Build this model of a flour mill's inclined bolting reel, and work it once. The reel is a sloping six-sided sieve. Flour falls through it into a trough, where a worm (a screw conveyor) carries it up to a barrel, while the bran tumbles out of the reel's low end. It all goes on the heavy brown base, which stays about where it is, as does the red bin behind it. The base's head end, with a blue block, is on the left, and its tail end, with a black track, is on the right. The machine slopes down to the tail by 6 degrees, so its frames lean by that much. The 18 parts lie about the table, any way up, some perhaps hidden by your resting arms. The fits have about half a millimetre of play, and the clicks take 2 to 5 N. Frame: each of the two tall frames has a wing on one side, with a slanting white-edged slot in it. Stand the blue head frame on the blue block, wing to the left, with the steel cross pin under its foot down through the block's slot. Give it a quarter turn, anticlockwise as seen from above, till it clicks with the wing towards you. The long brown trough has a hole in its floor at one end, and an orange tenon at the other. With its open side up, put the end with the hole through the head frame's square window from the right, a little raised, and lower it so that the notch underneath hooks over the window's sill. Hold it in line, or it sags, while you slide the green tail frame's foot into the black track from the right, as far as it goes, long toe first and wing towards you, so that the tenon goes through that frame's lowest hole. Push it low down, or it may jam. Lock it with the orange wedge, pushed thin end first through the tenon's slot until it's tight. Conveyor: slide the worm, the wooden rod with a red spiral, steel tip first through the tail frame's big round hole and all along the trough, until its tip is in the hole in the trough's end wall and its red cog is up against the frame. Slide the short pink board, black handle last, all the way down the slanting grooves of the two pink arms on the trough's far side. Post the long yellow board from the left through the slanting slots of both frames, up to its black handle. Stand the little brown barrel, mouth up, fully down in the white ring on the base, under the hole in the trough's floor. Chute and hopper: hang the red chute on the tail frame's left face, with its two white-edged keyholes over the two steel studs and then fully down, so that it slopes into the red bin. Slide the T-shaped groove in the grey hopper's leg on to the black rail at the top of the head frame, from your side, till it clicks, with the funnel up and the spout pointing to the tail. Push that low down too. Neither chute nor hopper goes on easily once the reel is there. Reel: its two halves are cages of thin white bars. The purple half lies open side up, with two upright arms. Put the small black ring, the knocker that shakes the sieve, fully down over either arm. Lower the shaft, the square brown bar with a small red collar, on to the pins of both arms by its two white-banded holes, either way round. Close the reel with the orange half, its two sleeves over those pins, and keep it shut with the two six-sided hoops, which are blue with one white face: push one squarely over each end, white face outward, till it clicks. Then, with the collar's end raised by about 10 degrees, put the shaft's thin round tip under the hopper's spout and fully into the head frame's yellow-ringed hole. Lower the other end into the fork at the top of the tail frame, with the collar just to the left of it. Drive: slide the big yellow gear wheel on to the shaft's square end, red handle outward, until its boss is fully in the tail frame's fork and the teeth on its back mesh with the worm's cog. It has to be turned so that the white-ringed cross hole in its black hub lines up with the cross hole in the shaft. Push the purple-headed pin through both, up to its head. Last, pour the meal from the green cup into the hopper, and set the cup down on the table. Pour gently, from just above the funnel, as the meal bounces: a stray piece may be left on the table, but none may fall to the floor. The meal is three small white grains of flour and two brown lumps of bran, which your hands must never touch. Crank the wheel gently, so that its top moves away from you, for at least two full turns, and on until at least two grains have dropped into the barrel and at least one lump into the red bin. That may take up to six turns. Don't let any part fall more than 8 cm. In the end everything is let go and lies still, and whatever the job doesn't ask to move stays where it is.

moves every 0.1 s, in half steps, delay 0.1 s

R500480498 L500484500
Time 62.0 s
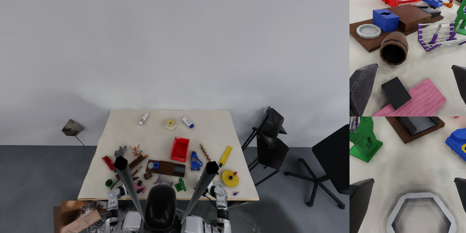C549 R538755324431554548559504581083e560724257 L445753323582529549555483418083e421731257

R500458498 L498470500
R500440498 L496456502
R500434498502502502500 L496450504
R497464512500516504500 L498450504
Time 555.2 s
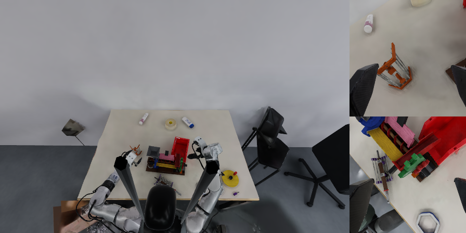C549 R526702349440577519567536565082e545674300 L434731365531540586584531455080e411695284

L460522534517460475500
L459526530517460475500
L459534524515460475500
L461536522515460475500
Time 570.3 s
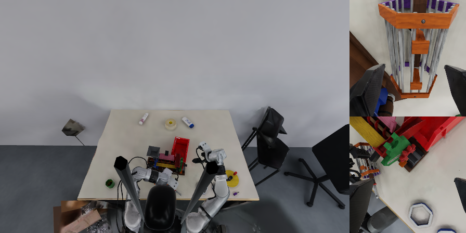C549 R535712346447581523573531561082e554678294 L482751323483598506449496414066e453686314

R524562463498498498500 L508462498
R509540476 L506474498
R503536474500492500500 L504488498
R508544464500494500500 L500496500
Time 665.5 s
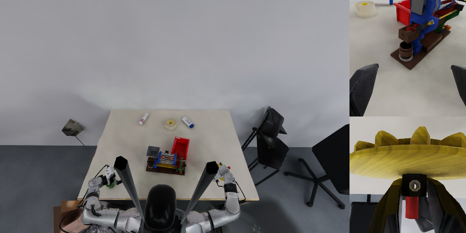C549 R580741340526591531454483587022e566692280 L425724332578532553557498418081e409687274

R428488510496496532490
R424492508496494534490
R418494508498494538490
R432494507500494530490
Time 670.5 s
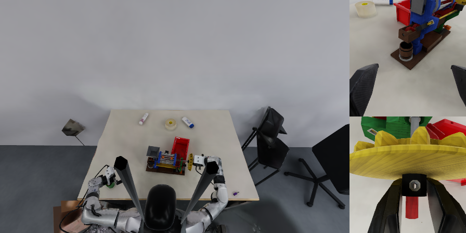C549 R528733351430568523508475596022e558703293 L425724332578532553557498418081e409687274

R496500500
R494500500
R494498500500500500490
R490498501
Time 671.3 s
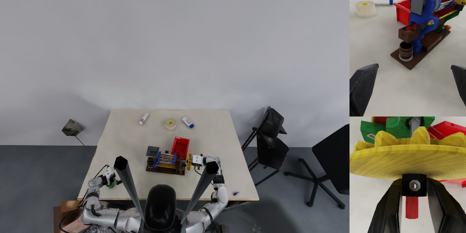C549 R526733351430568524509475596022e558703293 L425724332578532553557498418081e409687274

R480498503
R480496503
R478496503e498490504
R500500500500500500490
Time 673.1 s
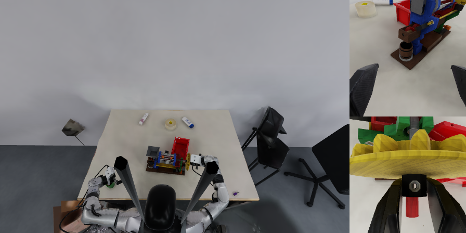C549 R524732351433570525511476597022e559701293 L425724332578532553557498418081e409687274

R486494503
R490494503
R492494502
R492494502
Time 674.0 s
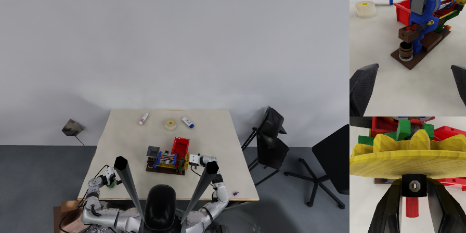C549 R523732351433570525511476596022e559701293 L425724332578532553557498418081e409687274

hold
hold
hold
hold
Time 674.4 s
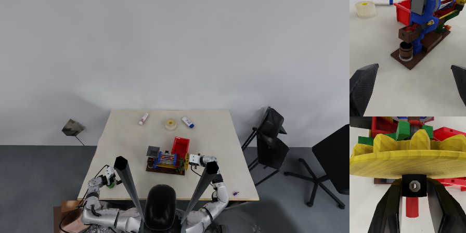C549 R523732351433569525510475596022e558701294 L425724332578532553557498418081e409687274

hold
R498502500486500501490
R498504498472500499490
R500508498476500499490
R504510498486502497490
R504510498
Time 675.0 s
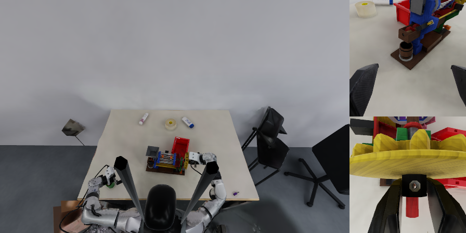C549 R522731352432571517510486598022e556700297 L425724332578532553557498418081e409687274

R504508498
R504508498
R502508498
R502506498
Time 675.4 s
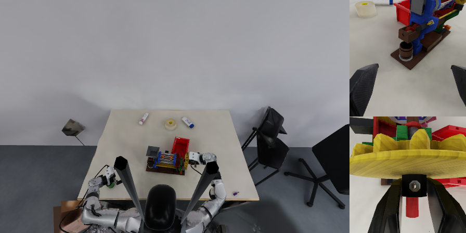C549 R522732351432572517511487599022e556700297 L425724332578532553557498418081e409687274

hold
hold
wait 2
R496500500
R492498500500498502490
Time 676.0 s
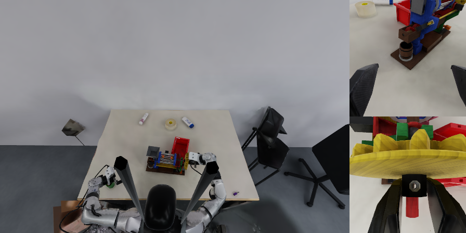C549 R522732351433572517511487599022e556700297 L425724332578532553557498418081e409687274

R490498501
R490498501
R492498500
R490498501
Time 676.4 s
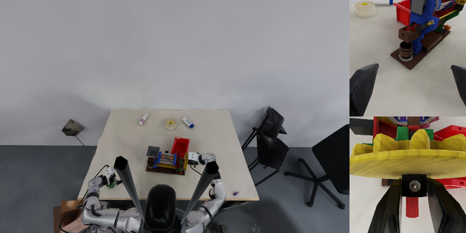C549 R521732351433572516510487599022e555700297 L425724332578532553557498418081e409687274

R488498501
R488498501
R488498501
R488496501
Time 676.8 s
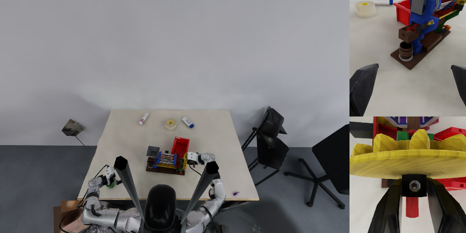C549 R520732351433572516510487599022e555700297 L425724332578532553557498418081e409687274

R486496501500498502490
R486496501
R486496501
R484496501500496504490
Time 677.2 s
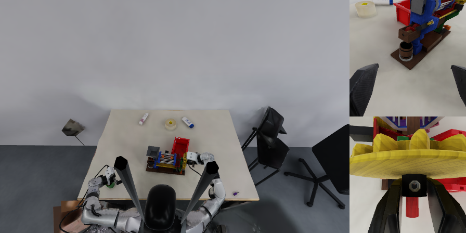C549 R519732352433572516510487599022e555700298 L425724332578532553557498418081e409687274

R486496499e498490502
R492496500e500488502
R492498498
R492498500
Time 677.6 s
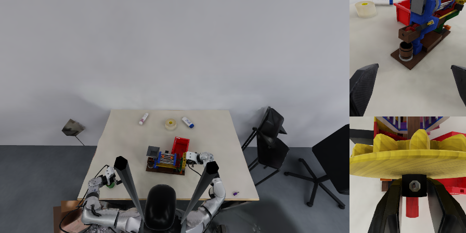C549 R518732352432572515509488599022e555699298 L425724332578532553557498418081e409687274

R492496500
R492496500
R492496500
R494496500
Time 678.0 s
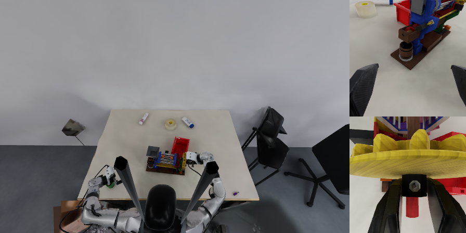C549 R518732352432572515510488599022e555699298 L425724332578532553557498418081e409687274

R500500500500500500490
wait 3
R502500500
R506502502500502498490
R506502502500502498514
R506502502500502498510
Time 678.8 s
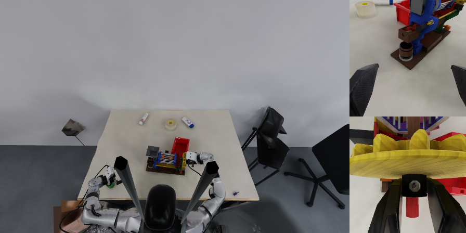C549 R518732352432572516509488599023e555699298 L425724332578532553557498418081e409687274

R506502502500502498508
R510504499
R510504499
R510504499
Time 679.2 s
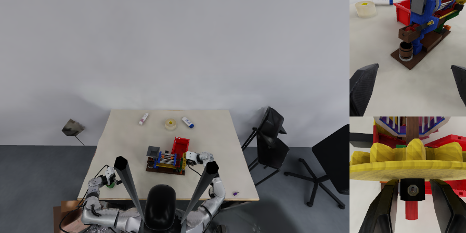C549 R518731352432571516509487599031e554698298 L425724332578532553557498418081e409687274

R510504499
R508504500
R506504500
R504504500
R504502498
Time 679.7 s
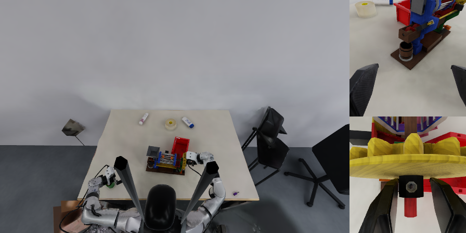C549 R518731352432572516510487599031e555698298 L425724332578532553557498418081e409687274

hold
hold
hold
hold
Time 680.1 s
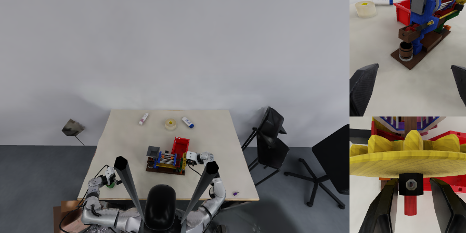C549 R519732352433572516510487599031e555698297 L425724332578532553557498418081e409687274

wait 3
R514484497
R528470493
R541466488502498500500
R547468488506498500500
R557492485512496493505
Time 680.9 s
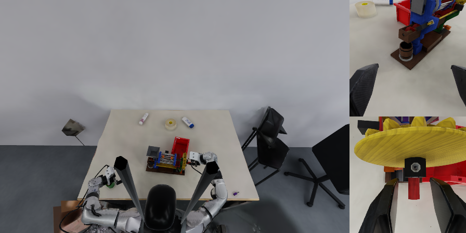C549 R525728349434573516509487599031e557697295 L425724332578532553557498418081e409687274

R563516481513496485505
R567532477517496479500
R541518486513496485500
R541516486513494485500
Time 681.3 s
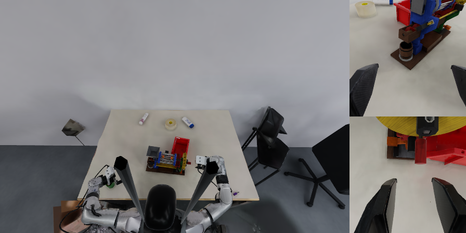C549 R537732345441578519507481598035e561696289 L425724332578532553557498418081e409687274

R549520483513494481500
R567528477513494475500
R569528474513494471500
R569530472510492469500
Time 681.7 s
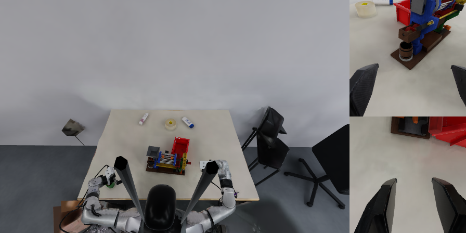C549 R546737341451584523500474597035e564696285 L425724332578532553557498418081e409687274

R569528472507494472500
R567528471505494472500
R575528470502496470500
R576528468500498470500
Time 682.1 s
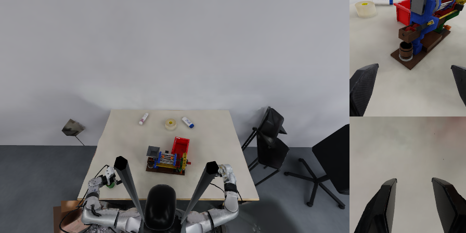C549 R558741336465591523492472596035e566694280 L425724332578532553557498418081e409687274

R574528464498496470500
R576528458496494468500
R566524461496494470500
R564524457494492468500
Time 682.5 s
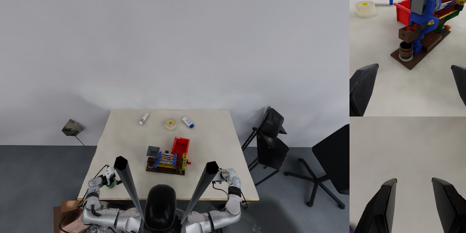C549 R570746330480596521483475595035e567693277 L425724332578532553557498418081e409687274

R567524448490490466500
R550520457491490472500
R550518457490488470500
R556518453490486466500
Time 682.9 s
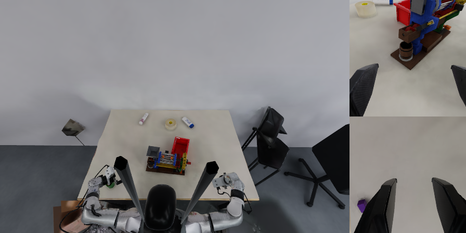C549 R578749323496598517473483595035e567691274 L425724332578532553557498418081e409687274

R571522446490486460500
R572524450492488462500
R562520461492492470500
R554514467495498476500
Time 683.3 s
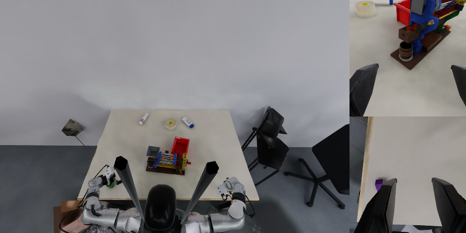C549 R588752316514598513463493592035e568689271 L425724332578532553557498418081e409687274

R549512471497500480500
R547510472497502482500
R539508476497502484500
R535506478497502486500
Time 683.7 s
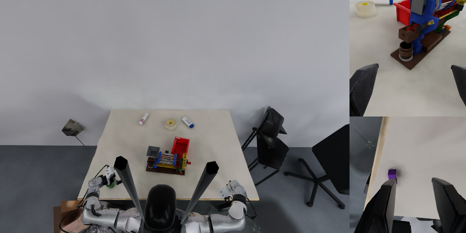C549 R593754313522597513461496592035e568688271 L425724332578532553557498418081e409687274

R533506478497502488500
R529506480497502490500
R529504480497504490500
R531502480497504488500
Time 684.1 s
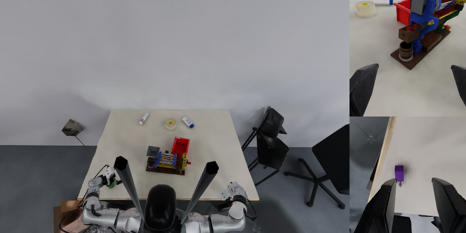C549 R596755312526596514461497592035e568688270 L425724332578532553557498418081e409687274

R529502480497504490500
R523500483496502492500
R517500485496502494500
R515500485496504496500
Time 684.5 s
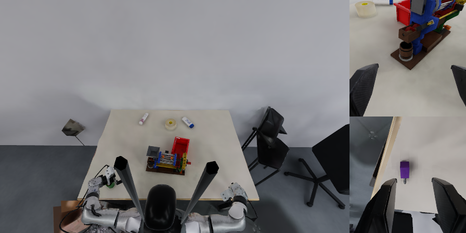C549 R598755311528595514461499592035e568688270 L425724332578532553557498418081e409687274

R513500487
R513500487
R513502487
R509502490
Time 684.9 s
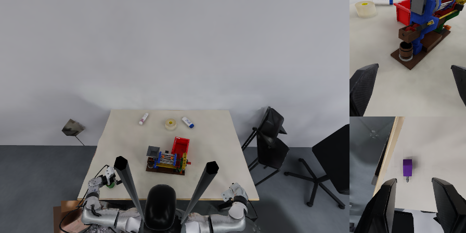C549 R599755310529595513462499592035e568689270 L425724332578532553557498418081e409687274

R506502494
R502502496
hold
hold
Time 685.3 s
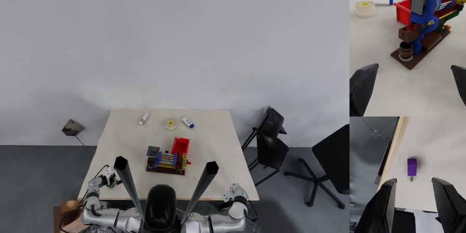C549 R600756309530595512462501593035e568689270 L425724332578532553557498418081e409687274

hold
hold
R506514504502498498500
R512528507504498496500
R516536507
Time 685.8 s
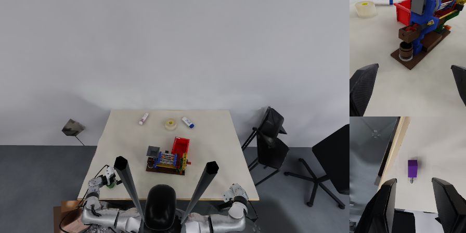C549 R600758310530595513461500592035e568690271 L425724332578532553557498418081e409687274

R516532505
R514524503
R512518501
R508510502
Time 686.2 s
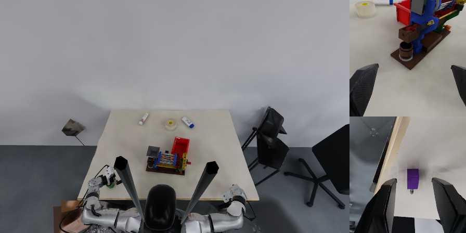C549 R602763310531594513462500592035e568694273 L425724332578532553557498418081e409687274

R504504502
R500500502500500500465
R498498502500500500465
R498500504500500500478
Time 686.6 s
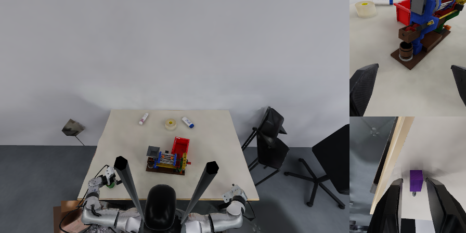C549 R603764310532594513462500592012e568695273 L425724332578532553557498418081e409687274

R498500504500500500489
R498500502500500500490
R500500500500500500490
R500488500
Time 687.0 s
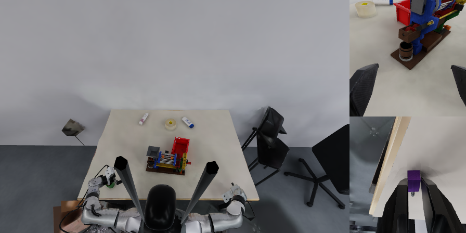C549 R603764311532594513462500592011e568695273 L425724332578532553557498418081e409687274

R500480500
R498466500
R498460502
R496470504
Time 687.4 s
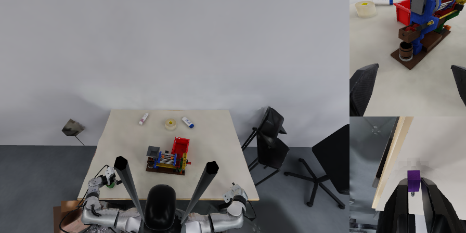C549 R604759310533594512462502592011e568693272 L425724332578532553557498418081e409687274

R494486506
R496496504
R498494504
R498494504
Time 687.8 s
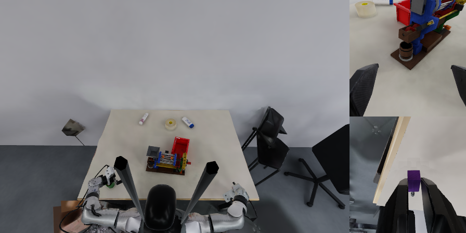C549 R603758310532594512461502592011e568692272 L425724332578532553557498418081e409687274

R498494506
R498498504
hold
hold
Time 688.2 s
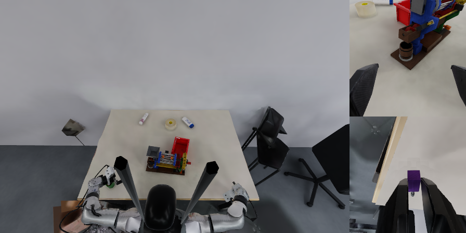C549 R603757310532594513461501592011e568691272 L425724332578532553557498418081e409687274

hold
R473498511503506514490
R445498521505510528490
R426494536508512538490
R420494544508512540490
R438494539508508530490
